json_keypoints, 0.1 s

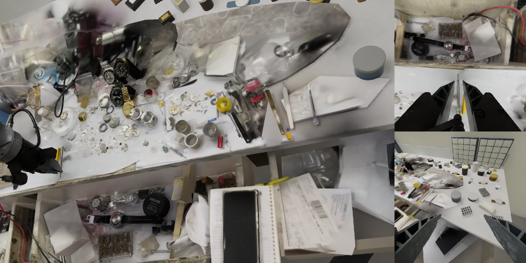R 343 -408 164, 74 29 -61, 37 -93 0, 82. L 425 471 14, -6 0 -100, -2 100 0, 16. Camera 90 -226 706, 42 35 -84, -5 -91 -41
{"right": {"points": [255.1, -442.3, 237.8, 324.8, -360.3, 164.1, 362.2, -455.4, 164.6]}, "left": {"points": [432.0, 471.8, 133.4, 425.0, 489.1, 13.5, 425.8, 453.4, 13.6]}}

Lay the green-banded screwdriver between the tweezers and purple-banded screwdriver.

{"left": {"points": [431.1, 471.0, 132.5, 424.3, 480.5, 12.7, 424.8, 460.5, 12.7]}}
